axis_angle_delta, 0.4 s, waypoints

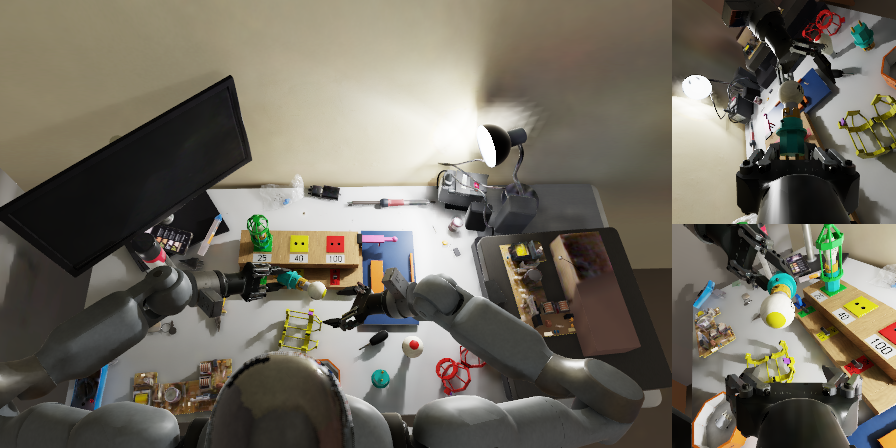R 340 -60 112, 14 76 -64, 87 -40 -28, 90. L 399 48 173, 29 -79 -53, -66 23 -71, 34. Camera -20 -39 1305, 44 -3 -90, -2 -100 2

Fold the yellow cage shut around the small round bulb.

right position: -3.0 2.1 -3.5; rotation: -0.68 -0.45 0.58 17.9; gripper: 9.2
left position: -3.0 1.1 -2.0; rotation: 0.41 0.89 0.20 17.6; gripper: 0.0
